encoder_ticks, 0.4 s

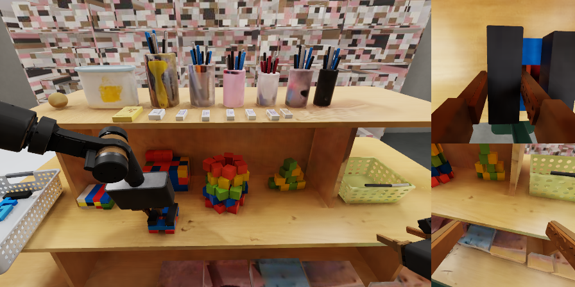R joints 138 -69 62 149 17 -108 -146, 437 -375 110, 85 24 -47, 27 -96 0, 72. L joints -56 80 43 -102 -117 48 -74, 554 185 49, 28 -6 -96, 3 -100 7, 24. Base. Camera 132 -3 482, 89 3 -46, 3 -100 -1
3615,1266,2750,3740,2245,819,392,72,1413,2964,2541,887,715,2590,1208,24,0,0,2048

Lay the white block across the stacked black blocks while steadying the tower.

3615,1266,2750,3740,2245,819,392,72,1415,2964,2542,885,718,2586,1209,36,0,0,2048
